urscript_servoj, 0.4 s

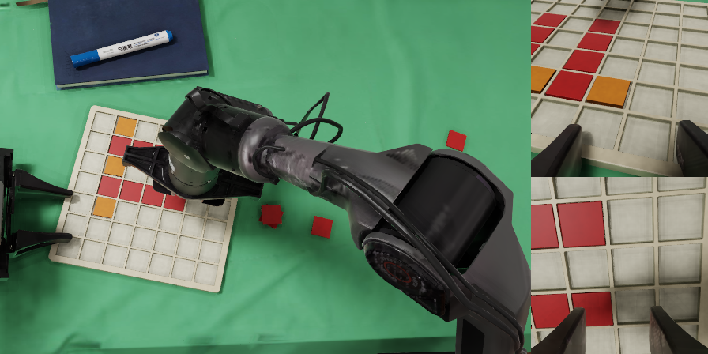R joints 50 118 -74 -4 48 67, 255 -16 45, 3 3 -100, -26 -96 -4, 34. L joints 13 138 -36 98 -69 8, 229 147 16, 3 -94 -34, -100 -4 2, 50. Camera 2 -6 865, 31 -12 -94, -4 -99 11
servoj([0.8702, 2.0670, -1.2907, -0.0677, 0.8390, 1.1773]) # right
rq_move(167) # right
servoj([0.2234, 2.4066, -0.6365, 1.7045, -1.2090, 0.1318]) # left
rq_move(127) # left

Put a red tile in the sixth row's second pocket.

servoj([0.5815, 1.8312, -0.9513, -0.1605, 0.6738, 0.9992]) # right
rq_move(168) # right
servoj([0.2285, 2.4222, -0.6474, 1.6895, -1.0934, 0.1403]) # left
rq_move(126) # left
